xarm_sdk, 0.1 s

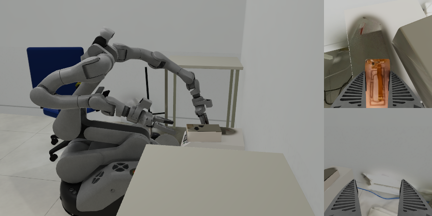R 345 -263 644, 93 1 -37, 2 -100 1, 119. L 648 339 373, 31 -16 -94, -46 -89 0, 64. Base. Camera 233 -1596 1238, 4 94 -34, 100 -4 0
right.set_servo_cartesian([345.3, -263.3, 644.3, 178.9, -68.3, 2.0])
right.set_gripper_position(842)
left.set_servo_cartesian([648.3, 339.0, 372.7, 179.9, -20.2, -27.1])
left.set_gripper_position(450)
base.move(0.0, 0.0, 0.0)

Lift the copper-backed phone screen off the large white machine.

right.set_servo_cartesian([352.5, -241.9, 635.7, 184.1, -66.8, -1.6])
right.set_gripper_position(841)
left.set_servo_cartesian([647.4, 339.6, 372.3, 180.1, -20.2, -27.2])
left.set_gripper_position(435)
